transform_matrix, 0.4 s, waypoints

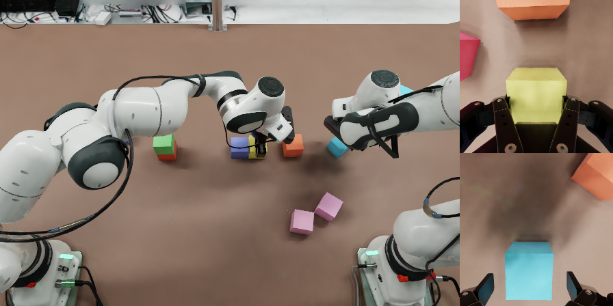R 389 -429 62, 1 -1 -100, 78 63 0, 88. L 379 -134 38, 0 1 -100, -100 -1 0, 58. Camera -147 -18 1094, 43 -2 -90, -2 -100 1
right matrix: -0.630 0.777 0.014 0.389 0.777 0.630 -0.010 -0.429 -0.016 0.004 -1.000 0.062; gripper: 0.088
left matrix: 0.010 -1.000 0.005 0.379 -1.000 -0.010 0.013 -0.134 -0.013 -0.005 -1.000 0.038; gripper: 0.058

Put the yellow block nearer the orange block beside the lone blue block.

right matrix: -0.624 0.782 -0.004 0.390 0.782 0.624 0.003 -0.429 0.005 -0.001 -1.000 0.032; gripper: 0.048
left matrix: 0.015 -1.000 0.004 0.381 -1.000 -0.015 0.005 -0.140 -0.005 -0.004 -1.000 0.031; gripper: 0.088
